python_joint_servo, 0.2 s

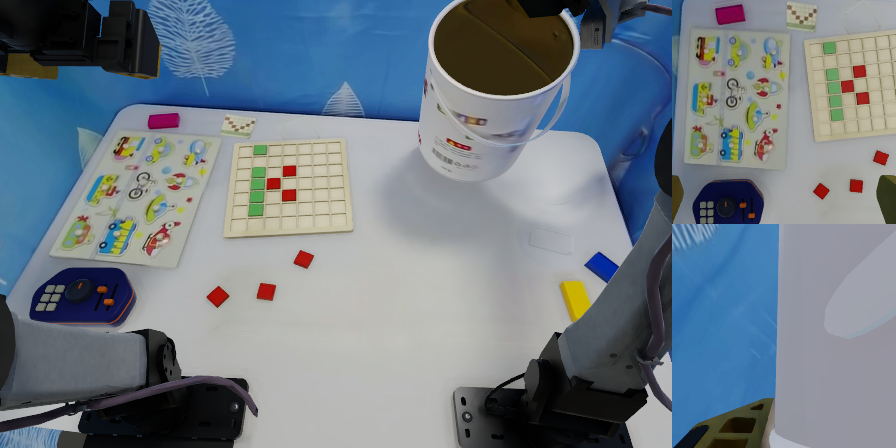R joints -8 107 117 -72 -36 112, 436 -195 296, 47 53 -71, -87 43 -25, 8. L joints 12 76 97 -85 6 11, 268 269 307, 46 -1 -89, 0 -100 1, 94. Camera -81 6 554, 55 3 -83, 4 -100 -1
right.servo_j([-0.148, 1.861, 2.048, -1.258, -0.623, 1.955])
right.gripper.move(0.008)
left.servo_j([0.205, 1.325, 1.696, -1.482, 0.108, 0.186])
left.gripper.move(0.094)

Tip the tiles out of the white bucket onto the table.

right.servo_j([-0.067, 1.663, 1.850, -1.087, -0.509, 1.929])
right.gripper.move(0.002)
